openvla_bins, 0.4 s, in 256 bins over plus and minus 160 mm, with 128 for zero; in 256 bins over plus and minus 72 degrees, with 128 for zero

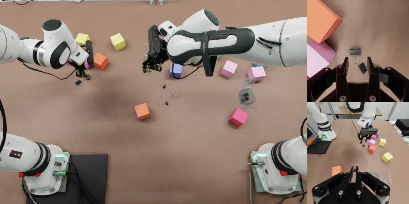R -32 -163 912, -63 30 72, -6 -94 34, 13. L -362 -157 1090, 3 37 93, 18 91 -37, 41. Camera 1036, -1 -35 -94

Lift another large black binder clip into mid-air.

128 128 128 128 128 128 0 128 128 128 128 128 128 118
